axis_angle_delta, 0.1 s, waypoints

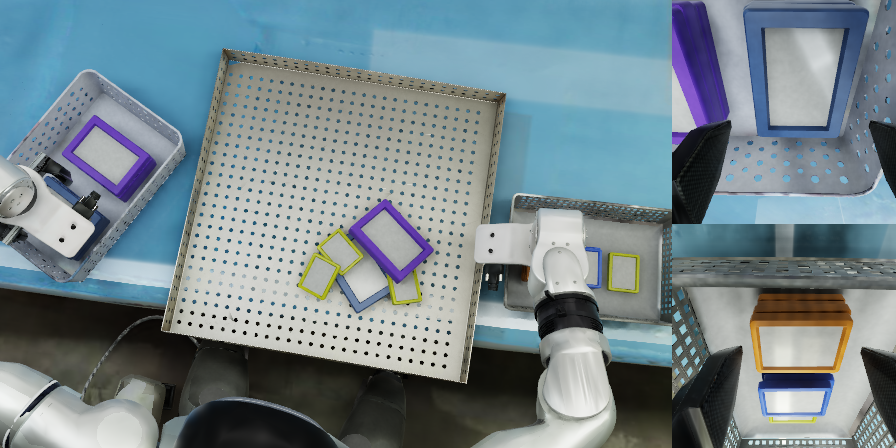R 331 -268 40, 3 -20 -98, 99 15 0, 67. L 227 372 81, 5 13 -99, -93 38 0, 78. Camera 135 -35 966, 19 5 -98, 25 -97 0

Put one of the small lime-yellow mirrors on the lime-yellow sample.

right position: 0.0 0.2 2.3; rotation: 0.25 -0.28 0.93 0.3; gripper: 6.7
left position: 0.0 0.0 0.1; rotation: 0.57 0.46 0.68 0.4; gripper: 7.8
